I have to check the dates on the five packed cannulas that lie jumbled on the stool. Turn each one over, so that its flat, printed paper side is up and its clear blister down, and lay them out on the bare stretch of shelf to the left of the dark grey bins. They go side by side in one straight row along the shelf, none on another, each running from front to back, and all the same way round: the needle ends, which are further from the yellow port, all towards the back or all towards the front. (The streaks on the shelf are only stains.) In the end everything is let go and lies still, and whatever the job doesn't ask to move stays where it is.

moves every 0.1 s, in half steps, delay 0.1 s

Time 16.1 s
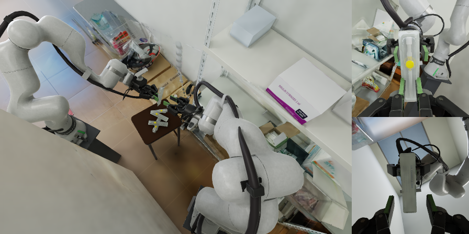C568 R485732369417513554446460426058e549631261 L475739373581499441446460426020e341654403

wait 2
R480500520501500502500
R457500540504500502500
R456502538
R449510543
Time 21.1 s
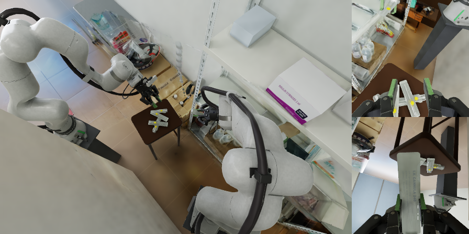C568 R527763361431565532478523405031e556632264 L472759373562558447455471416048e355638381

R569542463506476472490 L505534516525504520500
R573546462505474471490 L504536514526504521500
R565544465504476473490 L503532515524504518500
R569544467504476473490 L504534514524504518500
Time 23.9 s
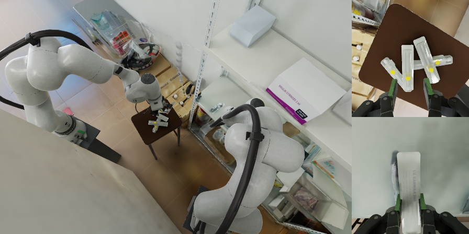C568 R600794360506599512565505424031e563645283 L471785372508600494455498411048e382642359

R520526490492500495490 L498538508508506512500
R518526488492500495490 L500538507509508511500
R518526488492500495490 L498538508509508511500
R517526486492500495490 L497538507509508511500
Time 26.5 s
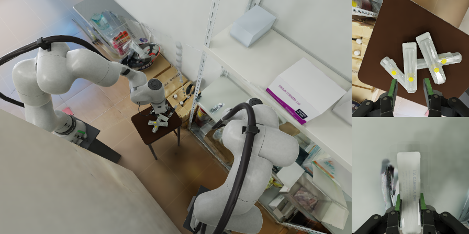C568 R604799360511599508565499424031e562649288 L471791374499600500452500412048e387646358

L496502498
hold
hold
hold
hold
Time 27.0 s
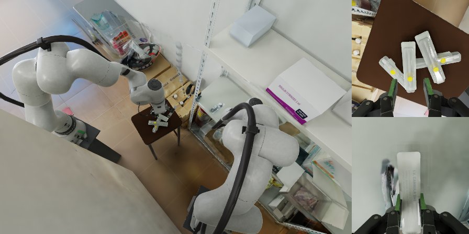C568 R604799360511599508565499424031e562649288 L470791373499600500452500412048e388646358

hold
R499510503 L503530501
R499520506 L504560500
R499530510 L507586503
R500538512 L512604504499498498500
R500538514 L515596505
R502534518 L519580507
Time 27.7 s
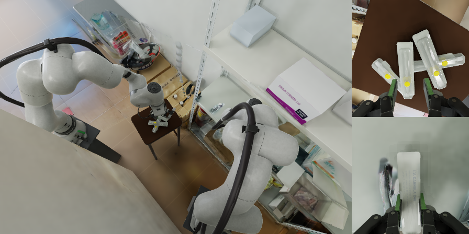C568 R604800359510599507565499424031e563650289 L468799372498600500452499412048e391649360

R501526521 L525552510
R501520521 L528532510
R501516521 L528520510
R500516519 L525516510
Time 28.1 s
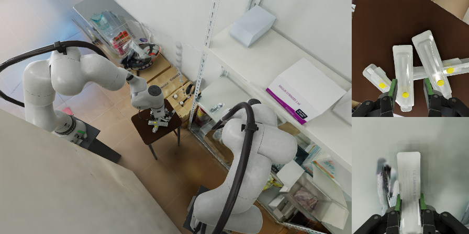C568 R604802359510599506566498425031e563652290 L468805372498600499452498412048e394653361

R501514516 L523516509
R502512511 L517516508
R503508505503502501514 L512516504502500499460
R502504503503502501513 L507512503502500499460
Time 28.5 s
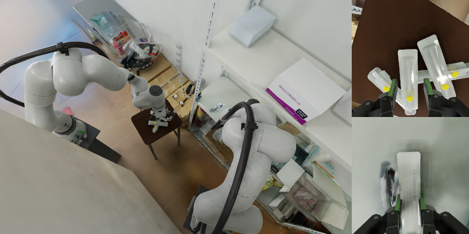C568 R604804361511599508566499425031e563653291 L470806373499600500452499412046e396655361

R501498502503502501513 L503504501500500500460
R499498498500500500507 L500498500500500500466
L497500502500500500471
L496500500500500500471
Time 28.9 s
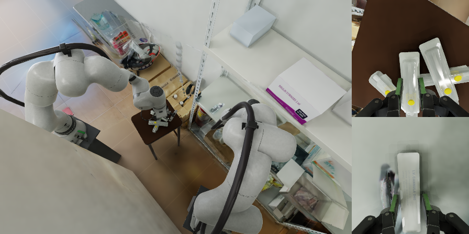C568 R605805361511599509565500424044e564653292 L471807373499600500452500412029e397656361

R496486498 L496500500500500500471
R496474498 L496498500
R486446497 L496494500
R476418492 L496490500
R472418487 L496488500
R450420475498494508500 L497476499496498498490
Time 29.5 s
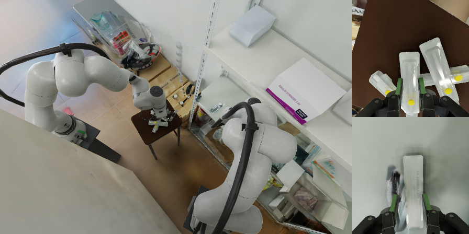C568 R604800364511599511566501425044e563651290 L471807374499600500452500412029e397656361

R430428465499490517500 L497464499492496495490
R423438459499488520500 L497458499490496495490
R414444458502484525500 L495444496480492491490
R411448458504480528500 L493434493472488487490
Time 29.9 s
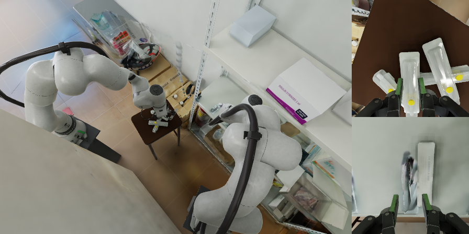C568 R595791364504599513568507427044e562645283 L472806374501600499454499411029e395655363

R415454460504480528500 L487432491470488486490
R413458461507480529500 L483430492467486486490
R408460461507480529500 L484428489466486484490
R412464464508482528500 L484432486467486486490
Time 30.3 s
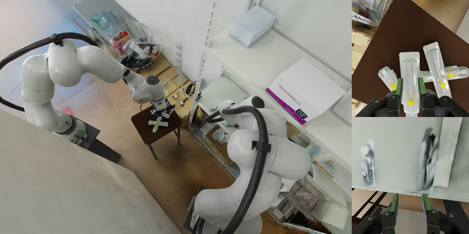C568 R583787362488598517571520432044e563641277 L474799375509599485462489408029e389652370

R411464465508482528500 L485432488467486486490
R409464466511482528500 L485430488468484487490
R415466467510484527500 L484434486469486489490
R413464468513484527500 L484430486467486490490
